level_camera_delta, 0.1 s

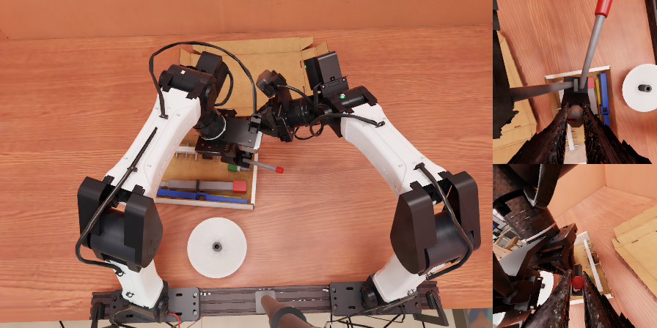R 4 678 326, -91 42 -1, 20 44 88, 13. L -43 728 287, 34 94 -11, -24 -3 -97, 20. Camera 885, -1 95 33, 100 1 0

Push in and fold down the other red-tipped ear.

R500521487499499496497 L502497501500499498480
